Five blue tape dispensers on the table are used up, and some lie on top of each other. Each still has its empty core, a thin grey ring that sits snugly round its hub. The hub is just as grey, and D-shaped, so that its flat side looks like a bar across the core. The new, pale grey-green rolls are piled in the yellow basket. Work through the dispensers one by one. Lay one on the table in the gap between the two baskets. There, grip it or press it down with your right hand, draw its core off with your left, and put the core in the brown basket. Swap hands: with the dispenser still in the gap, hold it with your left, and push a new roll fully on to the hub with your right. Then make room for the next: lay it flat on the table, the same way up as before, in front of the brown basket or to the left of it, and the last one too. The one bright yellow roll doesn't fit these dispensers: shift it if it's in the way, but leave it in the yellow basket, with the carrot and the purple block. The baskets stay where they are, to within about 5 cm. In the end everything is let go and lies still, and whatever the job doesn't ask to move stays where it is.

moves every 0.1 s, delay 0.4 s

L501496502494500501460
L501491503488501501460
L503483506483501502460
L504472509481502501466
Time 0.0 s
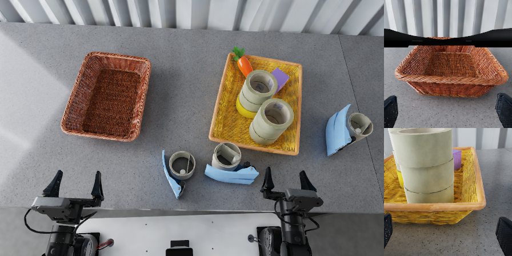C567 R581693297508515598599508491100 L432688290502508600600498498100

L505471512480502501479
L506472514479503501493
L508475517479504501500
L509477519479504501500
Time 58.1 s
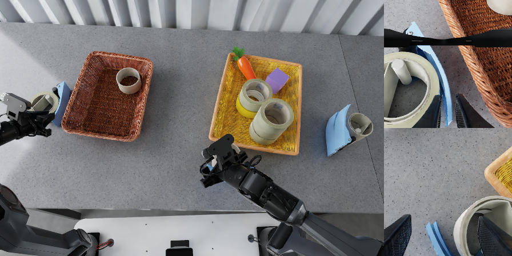C567 R524691302468581549582498558063 L396699340533563570591497459015

R502506500
R502503500
R502502500
R502502500
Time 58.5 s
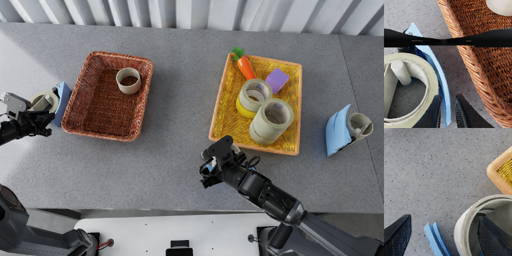C567 R524694302468581549582498558063 L396699340533563570591497459015

R502502500
hold
hold
hold
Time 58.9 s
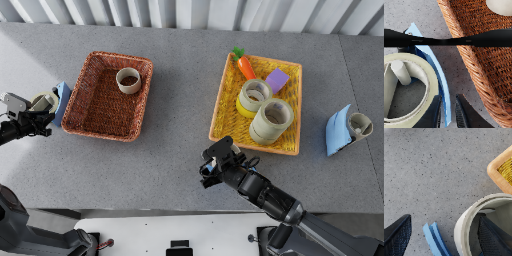C567 R524694302468581549582498558063 L396699340533563570591497459015

hold
hold
R500499500500500500468 L505499499499501500540
R500499500500500500468 L510497498499502500540
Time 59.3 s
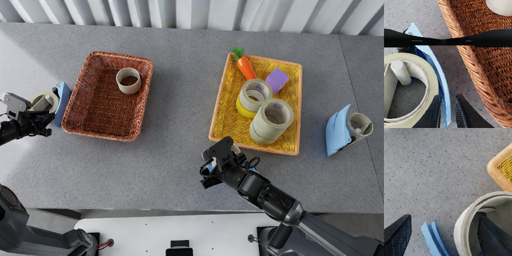C567 R525695302468581549582498557063 L396699340533563570591497459015

R500499500500500500482 L516494497499504500540
R500499500500500500487 L520493497499505500540
R499489501501499501487 L523494496499506500533
R498478502502497501487 L524495496498507501516
R488469506502490501490 L524496495498507500500
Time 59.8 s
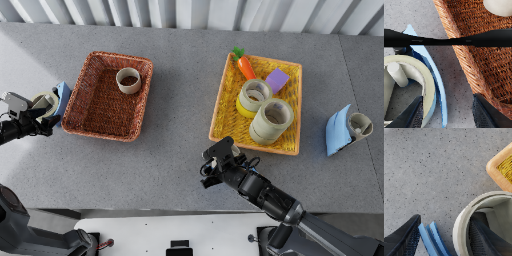C567 R525695302468581549582498557046 L398698340534564569590497457063

R478465508502482502490 L524497495498506500500
R469468510502477501490 L523497496498506500500
R463474511501475501490 L523498496498506501500
R460478513501474501490 L523499496498506501500
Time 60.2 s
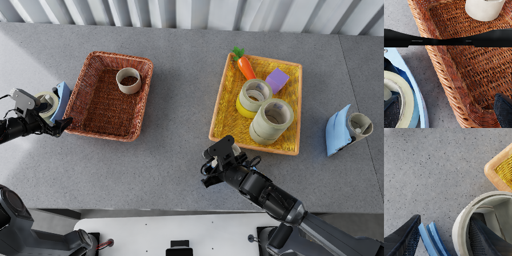C567 R525692303467580549581498558046 L405695339539564566587498451096

R458479514501474502490 L523499496498506501500
R458479514501474503490 L523500497498506500500
R458479514500474504490 L523500497498506500500
R459480515500474505490 L523501497498506501500
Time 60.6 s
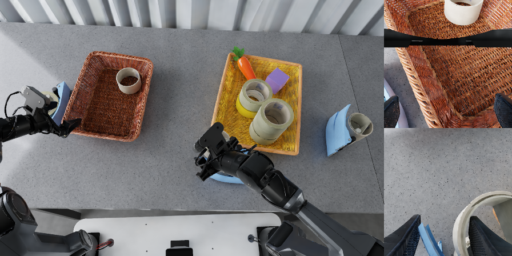C567 R516683307456580541565497576046 L413692338543565562583498444096

R461480515500474505490 L523500498498506501500
R465484515500474506490 L523500498498505501500
R469487514499474507490 L522500499499505501500
R477497513499474509490 L522499500499505501500
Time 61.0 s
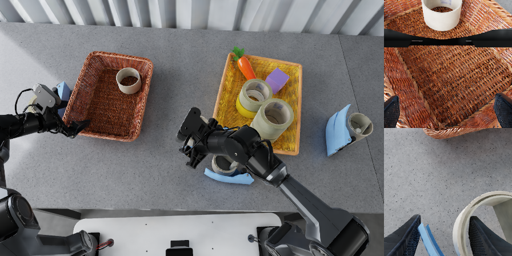C567 R502679314446580525538497592046 L422691337548567557577498437096

R484504512499474510490 L522500500499506501500
R491512506499476511490 L522500500499506501500
R494516501498477512490 L521499501500506502500
R493515493497481512490 L521499501500505502500
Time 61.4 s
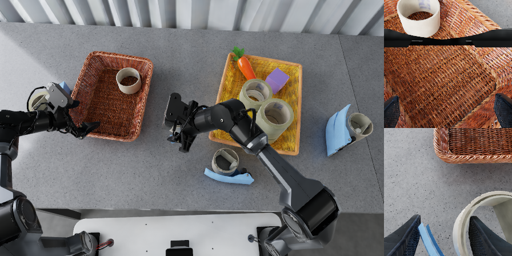C567 R493680322440580509512497599046 L431690336552568552572498431096

R492514486496484511490 L521499502500505502500
R492511485496490508490 L521499502500505502500
R493507488497494506490 L521498502500505502500
R495502494498497504490 L521499502500505502500
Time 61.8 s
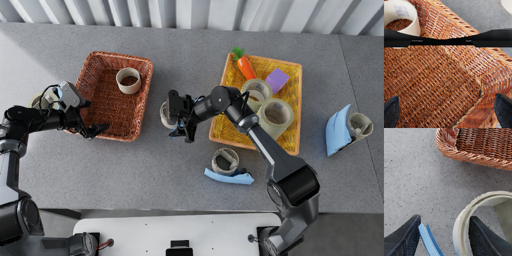C567 R494692328437577495490498599046 L439689336555570546566498425096

R497500497499499503490 L521500502500505502500
R496493494499499504490 L521500503500505501500
R494487491498498505490 L521501504500505501500
R492483488497498506490 L521502504499505502500
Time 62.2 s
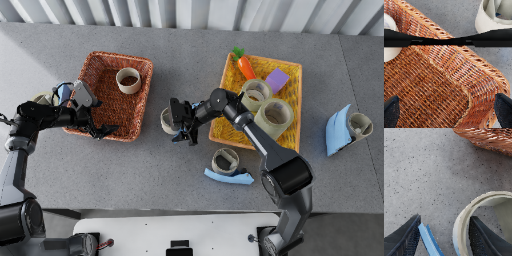C567 R495703328438578490482499598046 L447688335557571541559498420096

R491481487497498507490 L521503504499505502500
R491480487497498507490 L521503504499505502500
R491480487497498507490 L522502504500505502500
R491481488497498507490 L522502505500505502500
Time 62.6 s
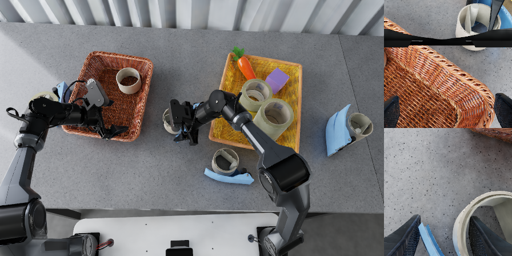C567 R496706330440580492483498599046 L456687334560572536552499415096

R493484490497499505490 L520502505500504502500
R495490493498499503490 L513503506
R499500499499500500490 L509504507500501501500
R501506503500500498490 L506504508
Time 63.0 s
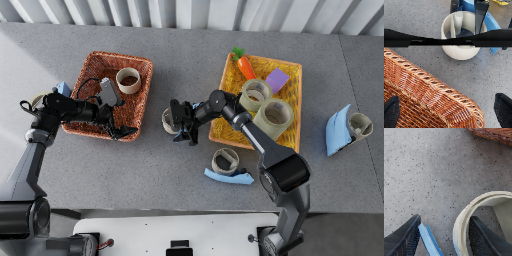C567 R495704329439579491483498598046 L463686334561573531546499411096

R503509504501500497490 L505503508501500501500
R503511505501500497490 L505503507
R504513506501500496490 L504503507501500501500
R504515507501501496490 L504503508
